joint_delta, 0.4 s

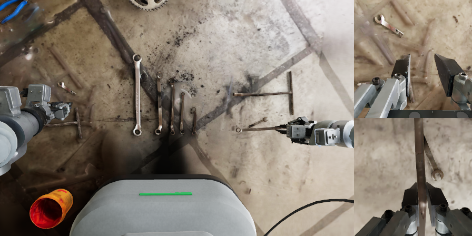R joints -35 16 -53 79 4 10 -35, 230 -434 72, -3 27 -96, 100 7 -1, 11. L joints 56 -19 23 -112 -97 26 -41, 312 324 153, 28 0 -96, 0 -100 0, 30. Camera 297 3 789, -4 -6 -100, 1 -100 6

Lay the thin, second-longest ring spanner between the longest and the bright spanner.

R502499501502501499497489 L500500500500500500500501
